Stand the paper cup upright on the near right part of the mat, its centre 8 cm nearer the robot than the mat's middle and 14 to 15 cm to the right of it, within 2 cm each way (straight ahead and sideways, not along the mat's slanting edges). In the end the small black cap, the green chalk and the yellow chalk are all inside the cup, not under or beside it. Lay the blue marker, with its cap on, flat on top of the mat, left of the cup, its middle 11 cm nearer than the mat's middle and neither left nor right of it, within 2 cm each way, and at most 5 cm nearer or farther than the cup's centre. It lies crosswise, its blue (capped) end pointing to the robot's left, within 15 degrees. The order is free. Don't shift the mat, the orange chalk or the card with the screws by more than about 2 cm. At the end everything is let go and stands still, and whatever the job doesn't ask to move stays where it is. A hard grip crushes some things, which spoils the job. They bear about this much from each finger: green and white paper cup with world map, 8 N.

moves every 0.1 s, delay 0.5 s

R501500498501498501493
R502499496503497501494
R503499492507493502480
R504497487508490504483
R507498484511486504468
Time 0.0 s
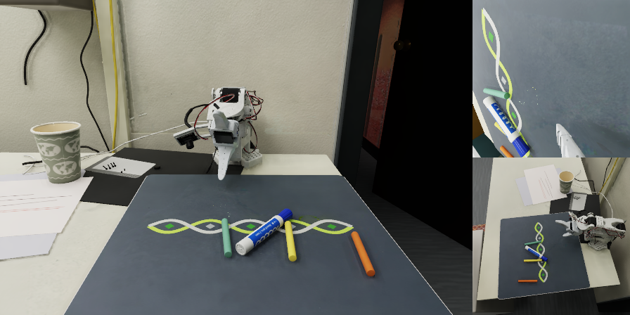C520 R492556381490575434511566574115

R509498481513484505477
R512498476514480506463
R514498473515477507475
R516499473516477507469
R517500473515477506481
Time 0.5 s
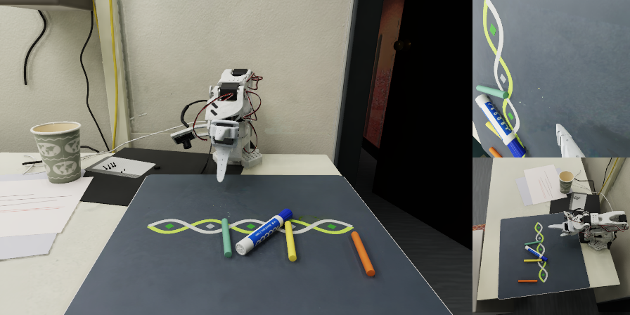C520 R492556377494581442497558581087

R518501475514477506482
R518502477513478505491
R517502480512480504495
R517503482511482504500
R515502486508486502500
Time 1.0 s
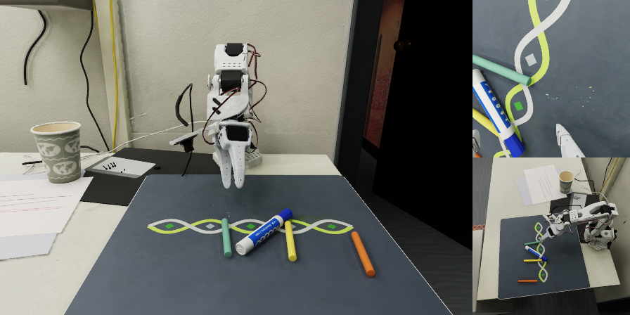C520 R498554363501593463457534584036

R512503490506490502500
R509502494504493501500
R507502497503495501500
R505501499502497500500
R503501500
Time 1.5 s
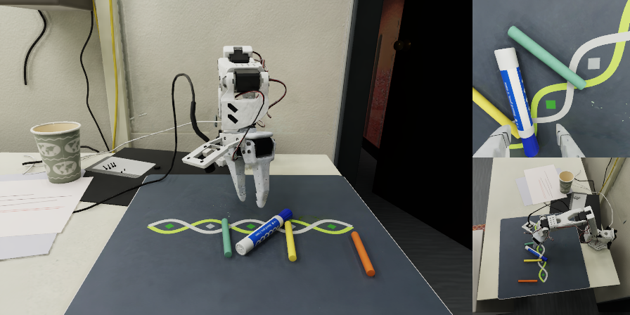C520 R505554353503598483429514569027

R503501501
R503500501
R503500501
R503501501
R502501500
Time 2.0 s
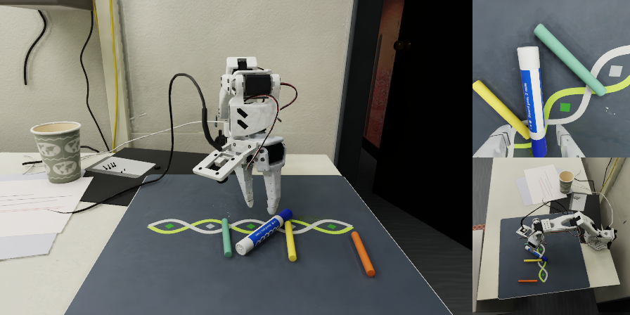C520 R507555351503599486425511565027

hold
hold
hold
R502510500502499500500
R504521500505498501500
R504524499505498501500
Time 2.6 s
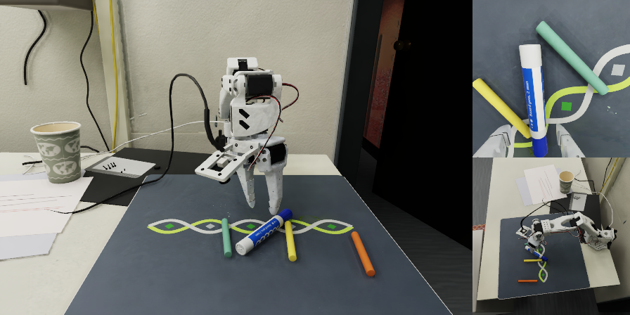C520 R508555351503599487424511564027

R503521498503498501500
R502511498
R501504499500499500473
R500499498499499500473
R499500498499500500484
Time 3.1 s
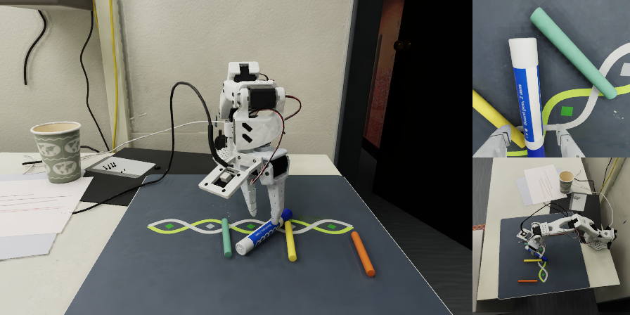C520 R509561352502600494423505563027

R500500498499500500484
R500500499499500500484
R499494499
R500488499497500500490
R500482499495500499490
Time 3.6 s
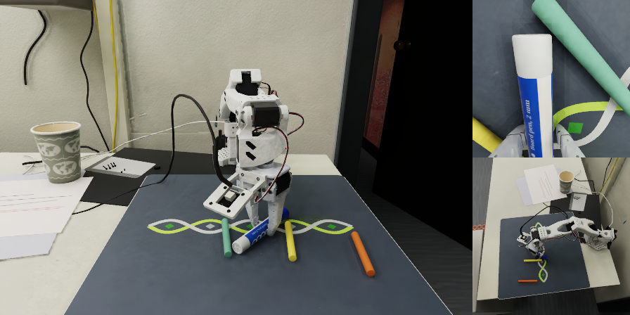C520 R510564351502600495422505562016

R500476499493500499490
R500485499495500499490
R500494500
hold
hold
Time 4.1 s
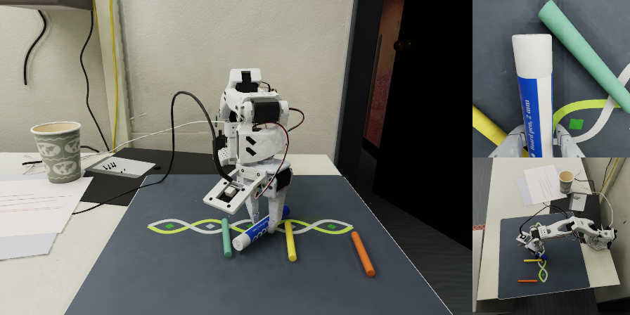C520 R510560351503600491422508562016

hold
hold
hold
hold
hold
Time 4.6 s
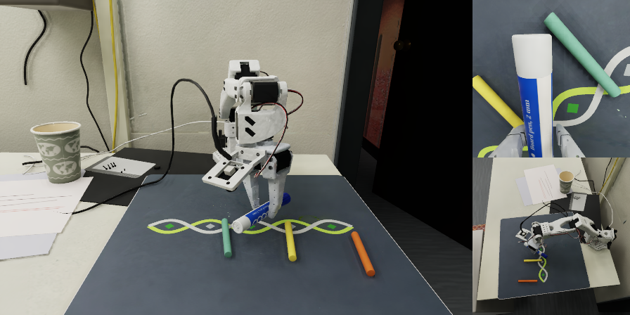C520 R510557351503599488422510562016

R500500504501504500490
R501500509503509499490
R502499517504517499490
R503499523505522498490
R502498527505524499490
R501498527505524499490
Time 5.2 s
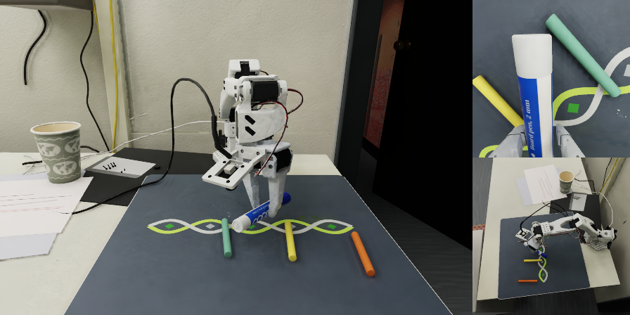C520 R510557351503599488423510562016

R500498527505525500490
R501499527505524500490
R500499527505525501490
R499499527505524502490
R498501526505523502490
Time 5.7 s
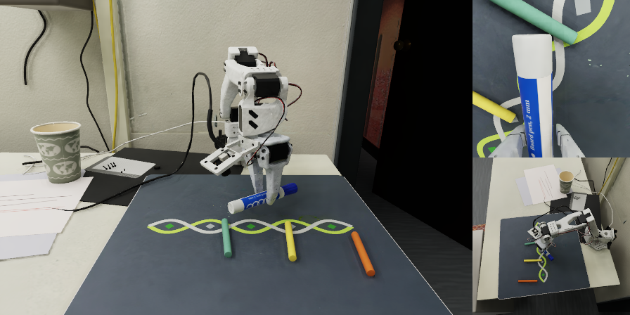C520 R510556363502600496453505588016

R498503525505523503490
R498510520504518502490
R499517514502512502490
R499517508501507501490
R500515503
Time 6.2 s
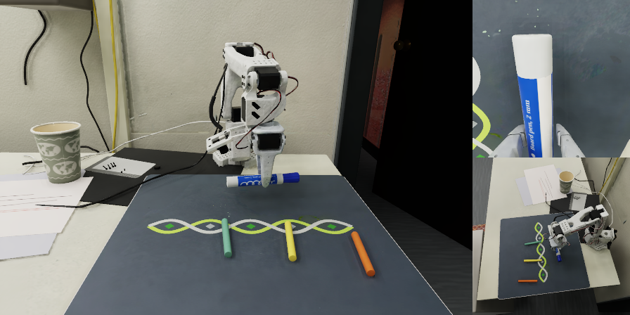C520 R510556377500600504497496600016

R500509501
R499504503
R500502502502501501514
R500501501502501501511
R500501501501500500509
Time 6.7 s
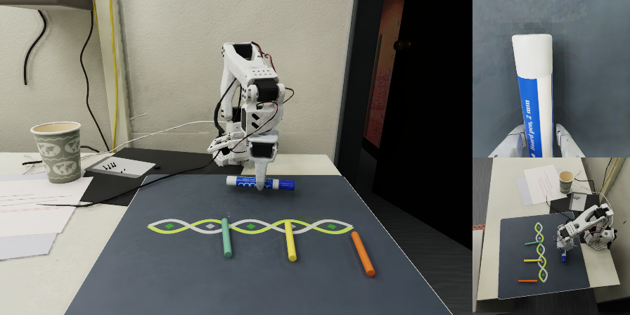C520 R510562382500600505517495598016

R499501501
R500501500
hold
hold
hold
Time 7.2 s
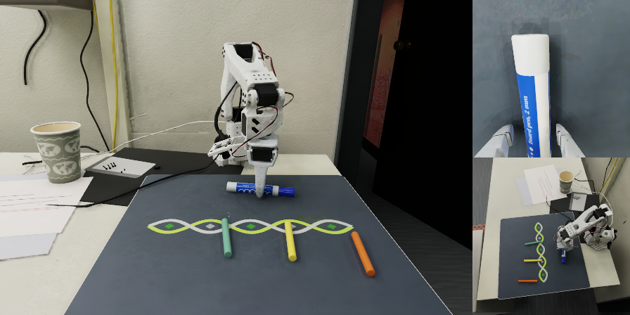C520 R510563382499600506517494598026

hold
hold
hold
hold
hold
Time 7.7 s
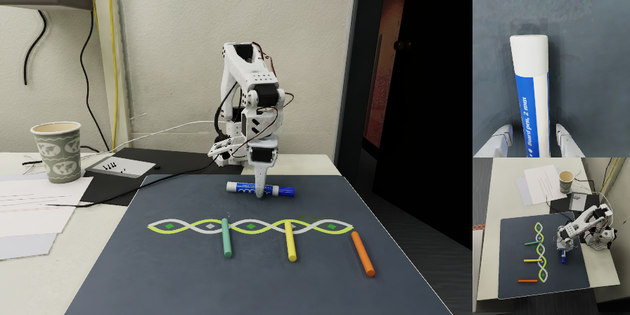C520 R509563383499600507517494598026

R500487500
R500475500
R489466485494494497500
R477462470488489496500
R460466465485489498500
R451473467485488501500
R443479475487489505500
R440481481487489509500
R437484490490490512500
R435486495491490515500
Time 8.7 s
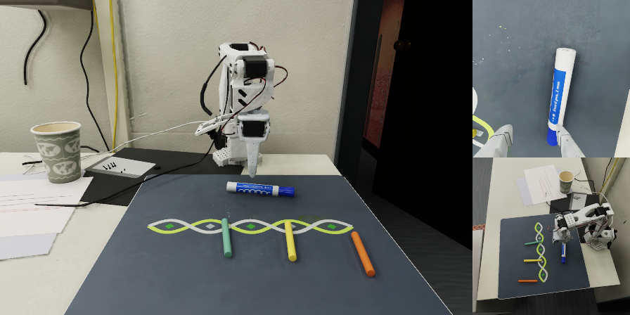C520 R501548374502600494501506600026

R435489504494491516500
R434490510496492518500
R436492517499493519500
R436494523502493520500
R440496530504494519500
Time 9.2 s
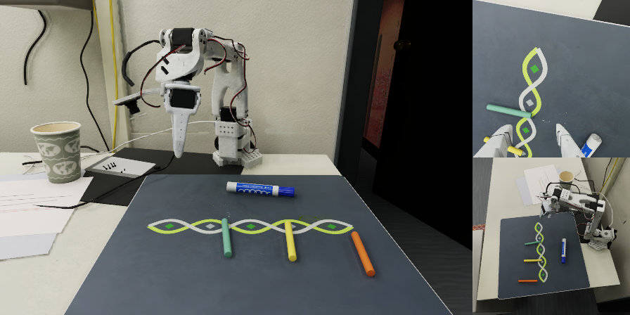C520 R471539365489596473473523593026

R443497535506495519500
R452497536507496517500
R459497535508497515500
R471497527506499510500
R481498520505500507500
